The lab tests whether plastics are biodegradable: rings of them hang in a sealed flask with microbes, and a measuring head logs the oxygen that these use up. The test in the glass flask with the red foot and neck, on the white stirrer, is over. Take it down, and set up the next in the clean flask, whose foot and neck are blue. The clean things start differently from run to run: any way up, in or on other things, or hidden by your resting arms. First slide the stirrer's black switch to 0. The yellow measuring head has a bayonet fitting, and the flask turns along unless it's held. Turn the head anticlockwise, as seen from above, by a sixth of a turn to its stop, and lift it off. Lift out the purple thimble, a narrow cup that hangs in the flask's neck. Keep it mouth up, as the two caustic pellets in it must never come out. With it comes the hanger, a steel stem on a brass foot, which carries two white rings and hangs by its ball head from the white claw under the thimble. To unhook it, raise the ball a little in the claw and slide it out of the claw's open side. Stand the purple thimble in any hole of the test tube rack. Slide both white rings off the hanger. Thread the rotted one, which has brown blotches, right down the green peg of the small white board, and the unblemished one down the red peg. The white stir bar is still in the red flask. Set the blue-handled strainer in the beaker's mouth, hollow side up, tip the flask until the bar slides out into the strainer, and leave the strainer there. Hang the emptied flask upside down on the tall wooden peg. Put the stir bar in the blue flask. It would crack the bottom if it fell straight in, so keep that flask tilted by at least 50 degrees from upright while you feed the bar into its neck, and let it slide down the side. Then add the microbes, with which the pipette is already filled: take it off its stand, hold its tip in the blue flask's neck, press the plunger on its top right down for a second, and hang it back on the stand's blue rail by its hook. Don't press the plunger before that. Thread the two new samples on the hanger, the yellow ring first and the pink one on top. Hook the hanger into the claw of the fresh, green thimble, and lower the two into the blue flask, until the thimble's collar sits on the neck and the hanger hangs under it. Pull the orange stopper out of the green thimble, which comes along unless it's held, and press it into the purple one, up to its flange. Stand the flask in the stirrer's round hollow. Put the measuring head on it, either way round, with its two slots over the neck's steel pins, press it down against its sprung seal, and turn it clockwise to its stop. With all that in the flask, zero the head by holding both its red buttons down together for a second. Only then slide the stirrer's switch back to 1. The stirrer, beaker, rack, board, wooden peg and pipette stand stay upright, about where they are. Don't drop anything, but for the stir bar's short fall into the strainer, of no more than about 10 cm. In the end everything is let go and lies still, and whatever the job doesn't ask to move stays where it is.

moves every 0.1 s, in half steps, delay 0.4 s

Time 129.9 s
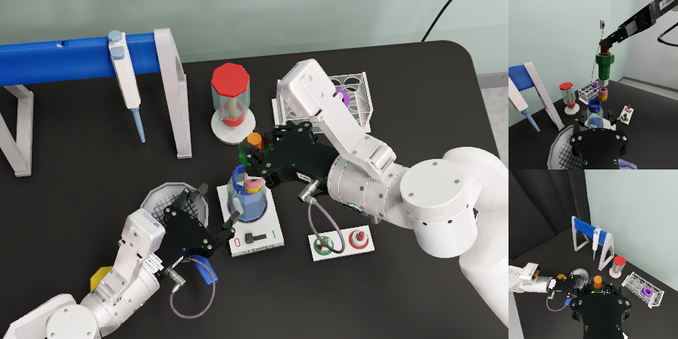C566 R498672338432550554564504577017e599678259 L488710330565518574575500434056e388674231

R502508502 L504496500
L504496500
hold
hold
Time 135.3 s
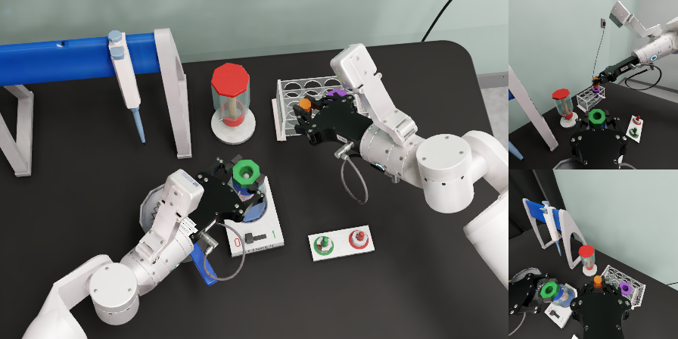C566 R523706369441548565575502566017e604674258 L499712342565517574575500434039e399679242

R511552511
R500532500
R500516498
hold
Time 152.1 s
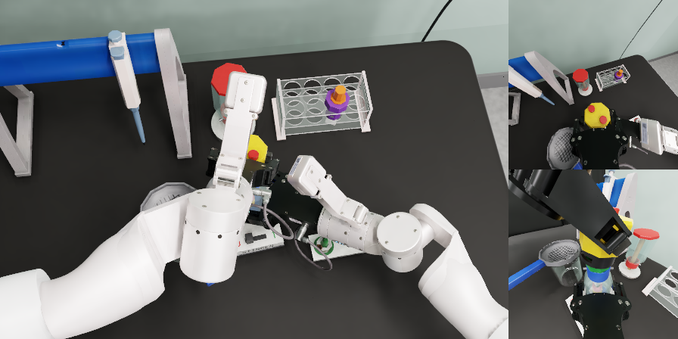C566 R496730341415530543545500589058e599686252 L499702344513572568598500481056e417656266

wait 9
Le498480504
Le498476504
L500500500502500500490
hold
L500504498
hold
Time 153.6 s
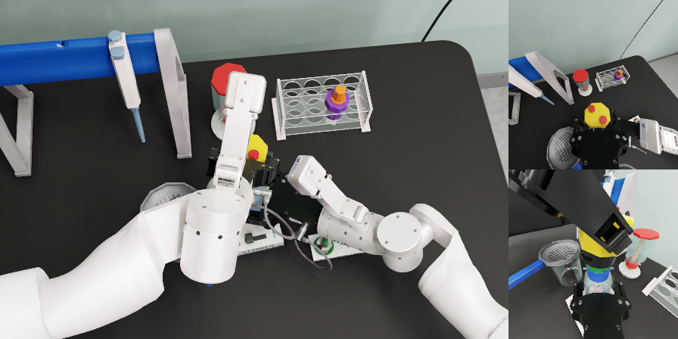C566 R496730341415530543545500589058e599686252 L499701344513571569598500481056e417655266

Le498476504
Le498474504
L500500500502502502490
hold
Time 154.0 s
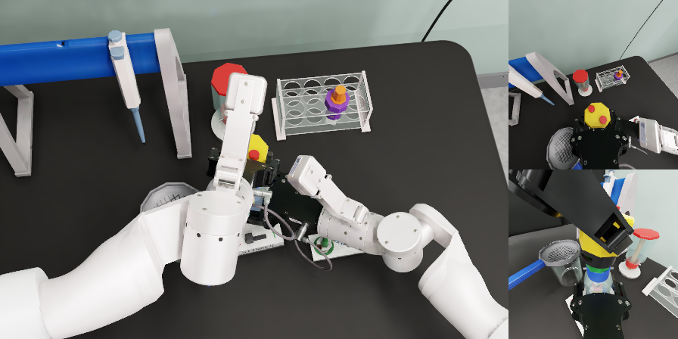C566 R496730341415530543545500589058e599686252 L499701344513571569598500482056e417653266

hold
hold
hold
L500500500502500500490e500478504
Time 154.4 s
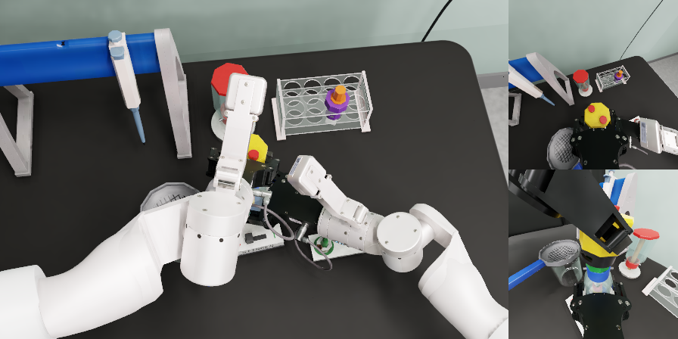C566 R496730341415530543545500589058e599686252 L499701344513571570598500481056e416651266

Le500476504
hold
hold
hold
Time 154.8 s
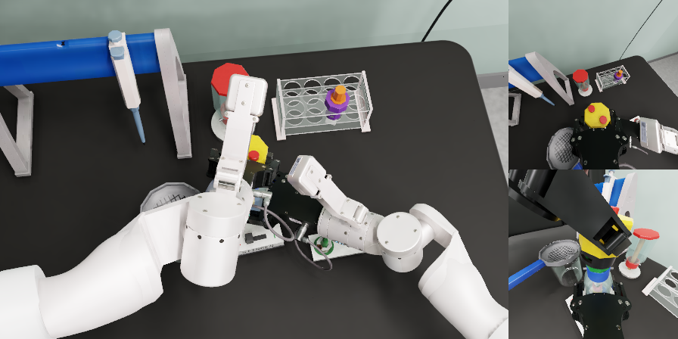C566 R496730341415530543545500589058e599686252 L499702344513570570598500482056e416650266

hold
hold
L500500500502500498490e500480502
Le500480502
hold
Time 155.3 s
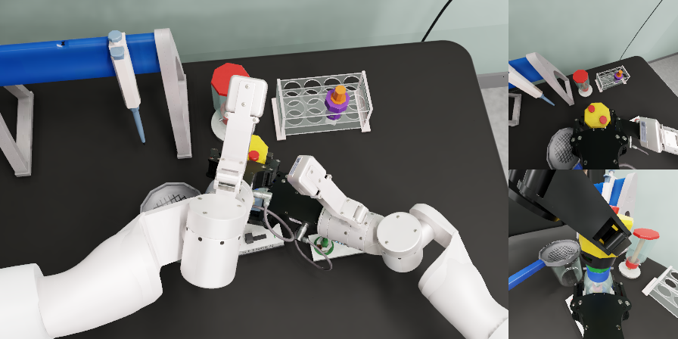C566 R496730341415530543545500589058e599686252 L499702344513570570598501481056e416648267

L500500500
hold
hold
hold
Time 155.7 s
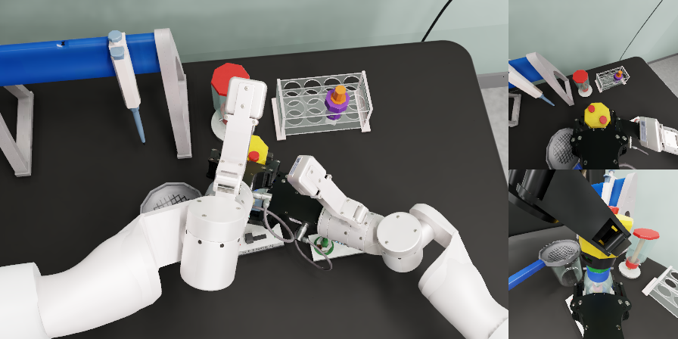C566 R496730341415530543545500589058e599686252 L499702344514570571598500481056e416646267

Le502482502
Le502482502
hold
L502500498502500500490
hold
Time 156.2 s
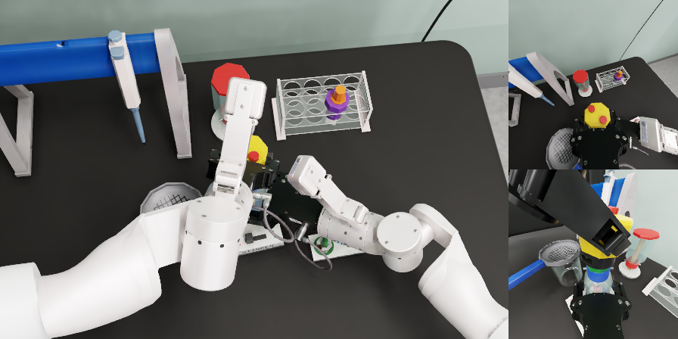C566 R496730341415530543545500589058e599686252 L499702344514570570598499482056e416645267

L502504498
hold
Le502484502
Le502482502
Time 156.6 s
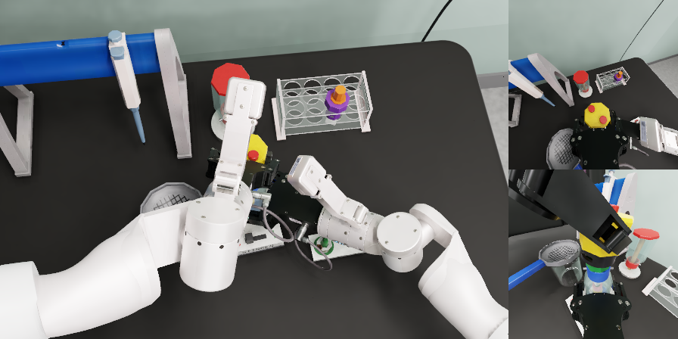C566 R496730341415530543545500589058e599686252 L499701344514569571598500481056e416644267

hold
hold
L500500500
hold
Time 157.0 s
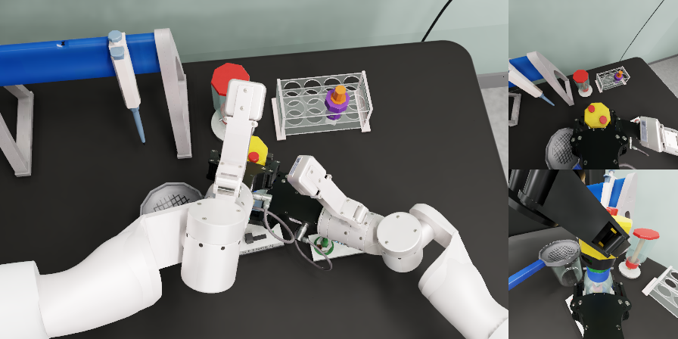C566 R496730341415530543545500589058e599686252 L499702344513569571598500482056e417643267

L500500498502500500490
hold
hold
Le502486500
Le502484500
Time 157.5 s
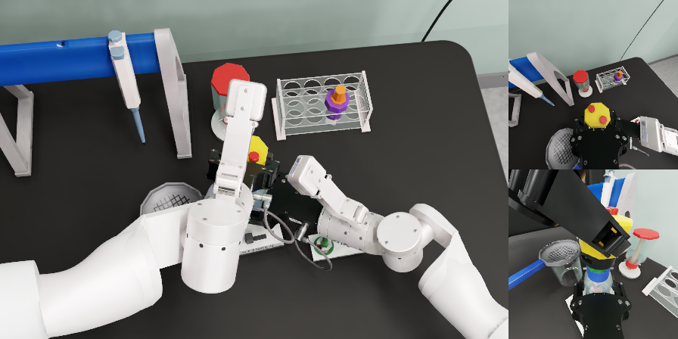C566 R496730341415530543545500589058e599686252 L499702343513568572598500481056e417642267

hold
hold
hold
L500502500502500498490
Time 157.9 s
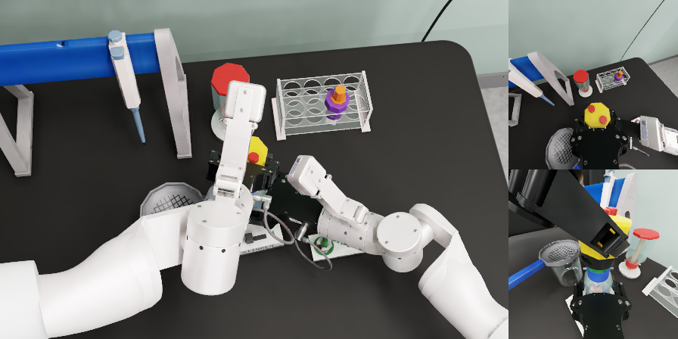C566 R496730341415530543545500589058e599686252 L499702343513568572598501482056e417641268

hold
hold
hold
Le502488500
Le502486500
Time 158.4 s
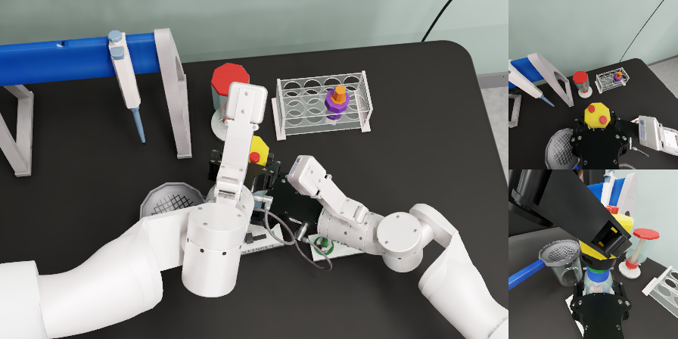C566 R496730341415530543545500589058e599686252 L499702343514567573598500481056e417640268

hold
hold
hold
hold
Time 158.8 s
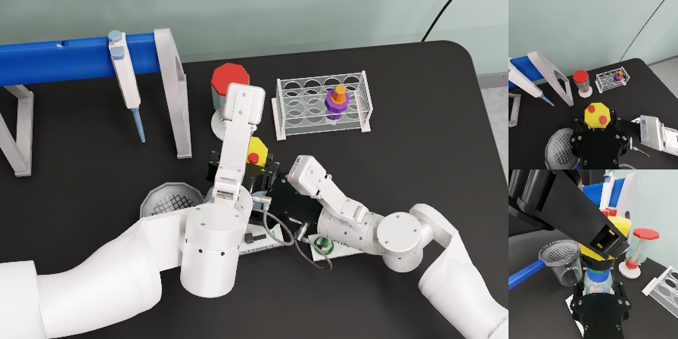C566 R496730341415530543545500589058e599686252 L498702343514568572598500482056e417639268

L500500500502500500490
hold
hold
hold
hold
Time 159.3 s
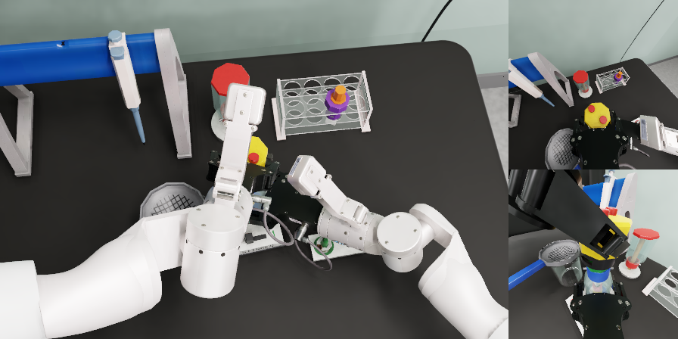C566 R496730341415530543545500589058e599686252 L499702343514567573598500481056e417638268

hold
L500500498e504488500
Le504488500
L500500500502500500490
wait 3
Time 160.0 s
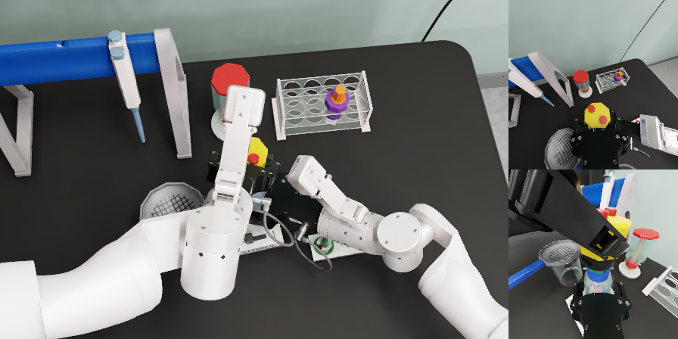C566 R496730341415530543545500589058e599686252 L499702343514567573598500481056e417638268

hold
hold
hold
L500500500502500500490
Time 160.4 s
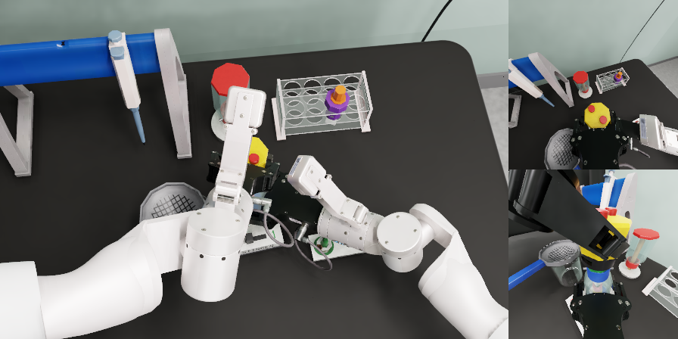C566 R496730341415530543545500589058e599686252 L499702343514566573598500482056e417637268

hold
hold
hold
hold
hold
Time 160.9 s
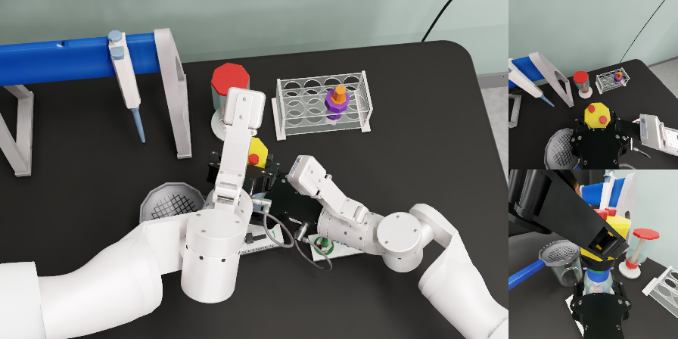C566 R496730341415530543545500589058e599686252 L499702343514566574598500482056e417637268

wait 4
L500500498
hold
hold
L500500500502500500490
hold
hold
L500502500
hold
hold
Le502488500
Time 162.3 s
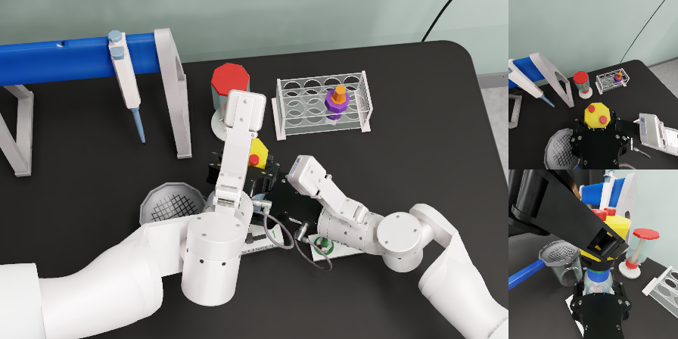C566 R496730341415530543545500589058e599686252 L499702343513565575598501482056e417637268

Le502488500
hold
hold
L502498500502500498490
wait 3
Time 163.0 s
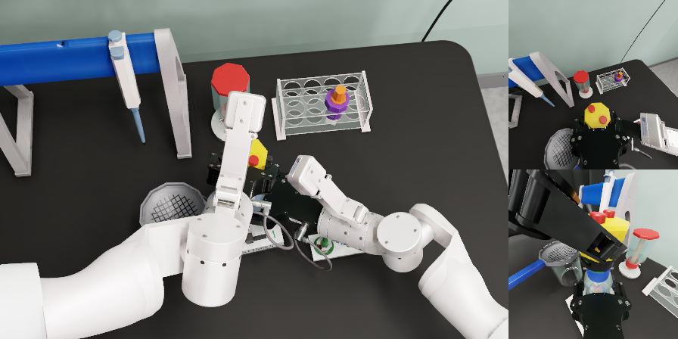C566 R496730341415530543545500589058e599686252 L499703343513565575598501482056e418636268

hold
L500500498
hold
hold
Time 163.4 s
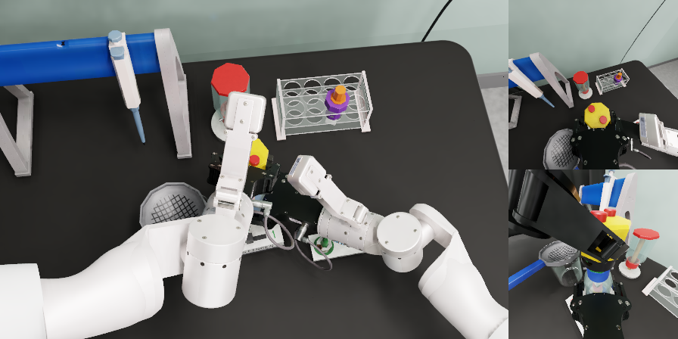C566 R496730341415530543545500589058e599686252 L499702343514564575598500482056e418636268

hold
L498502498502500500490
hold
Le502490500
Le504490500
hold
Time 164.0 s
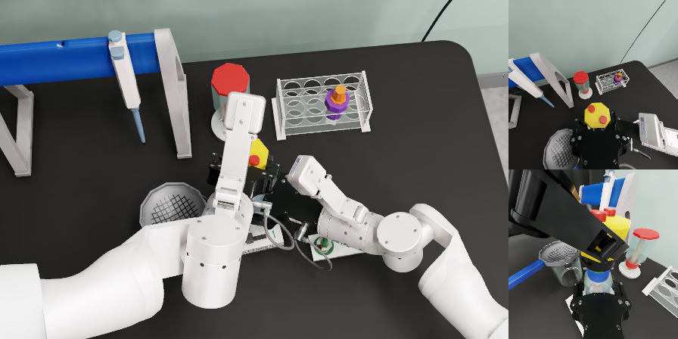C566 R496730341415530543545500589058e599686252 L499702343514564576598500482056e418636268

hold
hold
hold
hold
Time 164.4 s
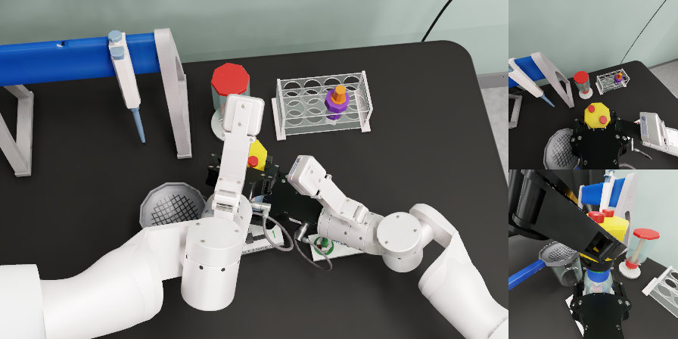C566 R496730341415530543545500589058e599686252 L499702343514564576598501482056e418635268

hold
L502500500502500500490
hold
hold
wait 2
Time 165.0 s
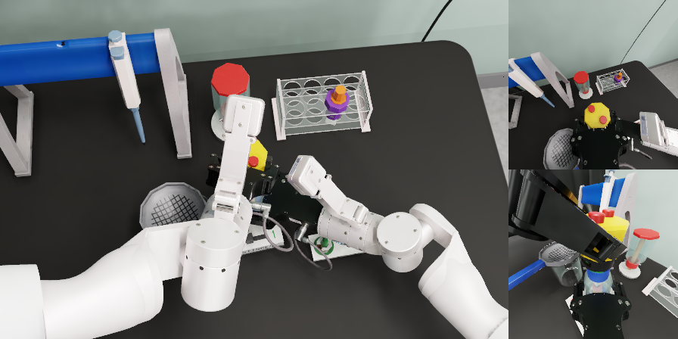C566 R496730341415530543545500589058e599686252 L499702343514563576598501482056e418635268

hold
hold
hold
L500502500
L500502498502500500490
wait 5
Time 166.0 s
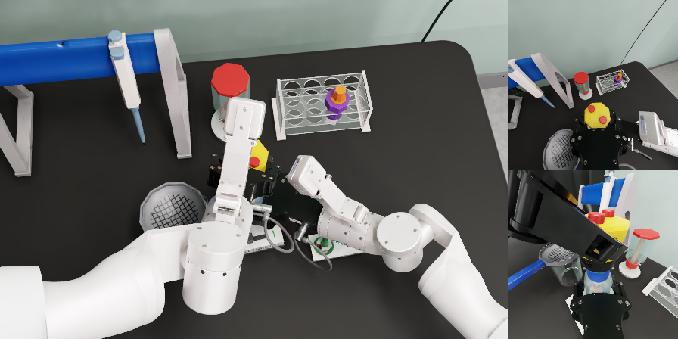C566 R496730341415530543545500589058e599686252 L499702343514562577598501482056e418635268

hold
hold
L500500500502500498490
hold
L498502500e502490500
Le502488500
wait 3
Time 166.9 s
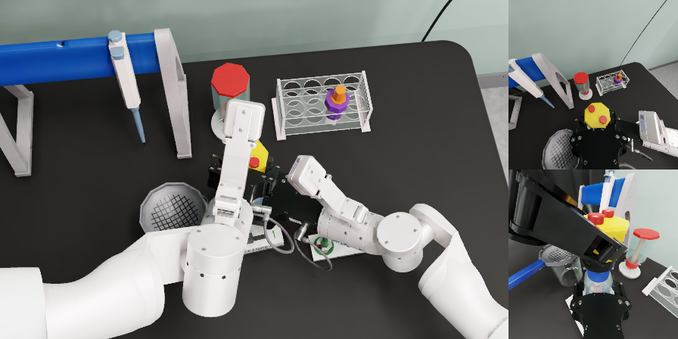C566 R496730341415530543545500589058e599686252 L499703343514562577598500482056e418635268

L502498500
hold
hold
hold
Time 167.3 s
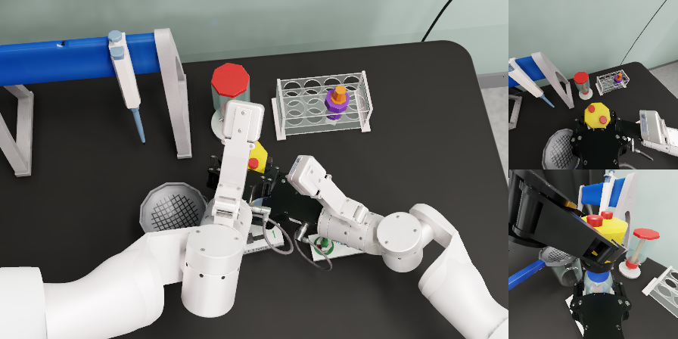C566 R496730341415530543545500589058e599686252 L499703342514562577598501482056e418634268

hold
L500500500502500500490
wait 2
L500502500
L500502500
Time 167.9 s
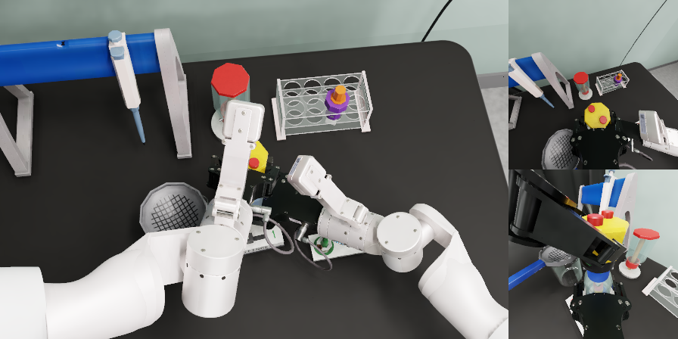C566 R496730341415530543545500589058e599686252 L499703342514561578598500482056e418634268

L498502500
L498502500
L498502498502500500490
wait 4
L500502500502500500490
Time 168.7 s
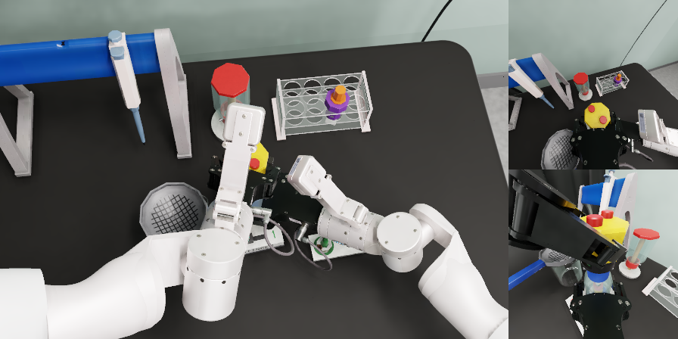C566 R496730341415530543545500589058e599686252 L499703342514560579598501482056e418634268

hold
hold
hold
hold
hold
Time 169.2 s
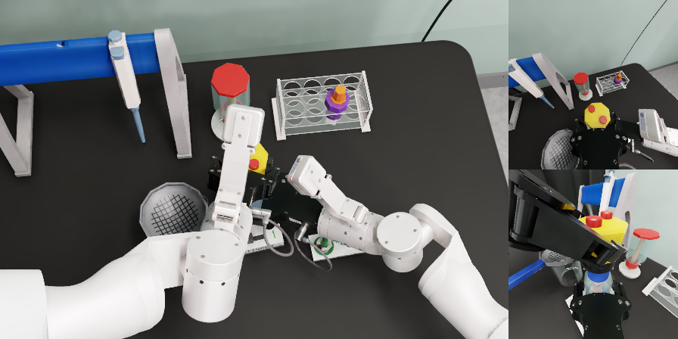C566 R496730341415530543545500589058e599686252 L499703342514560579598501482056e418635268

hold
hold
hold
L500500500502500498490
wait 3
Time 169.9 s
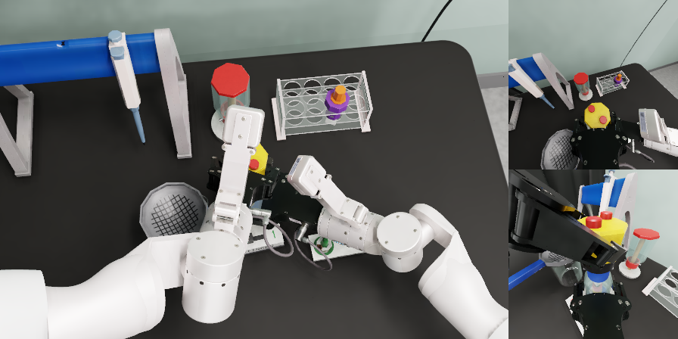C566 R496730341415530543545500589058e599686252 L499703342514560579598501482056e418635268

L500500500
hold
L500500500
L500502500502500500490
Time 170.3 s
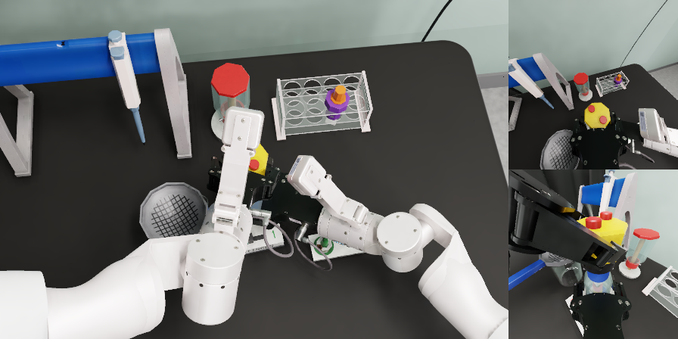C566 R496730341415530543545500589058e599686252 L499703342514559580598501482056e418635268

L500504500
L500506500502500500490
L500506500
L500506500504500500490
L500506500
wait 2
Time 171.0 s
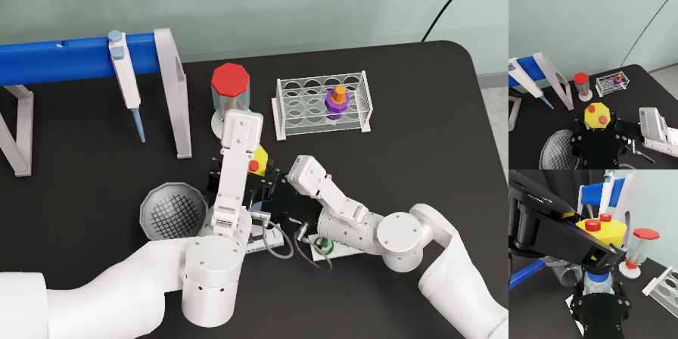C566 R496730341415530543545500589058e599686252 L499704342515558580598501482056e418636268

hold
hold
L500510502
L498520504500502498490
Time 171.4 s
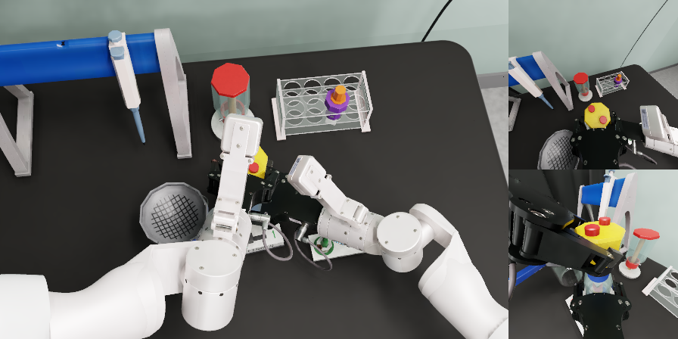C566 R496730341415530543545500589058e599686252 L499705342515557581598501482056e418637268

L498526504
L498530500
L498524500
L498520500
L500512500
L500506500
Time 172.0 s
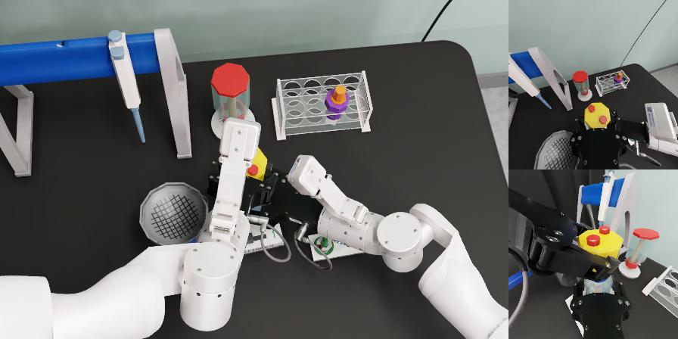C566 R496730341415530543545500589058e599686252 L499709342516557581598500481056e418638268

hold
hold
hold
hold
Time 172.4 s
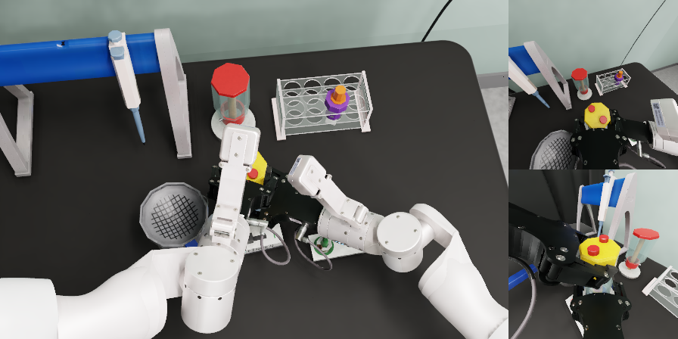C566 R496730341415530543545500589058e599686252 L499711343516556581598500481056e418640268

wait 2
L500502500500508500490
L500502500500518500490
L500500500500534500490
L500500498500546502490
R496500498 L496500498500552502490
R496500498 L496500498500552500490
R496500498 L496500498498552500490e466494479
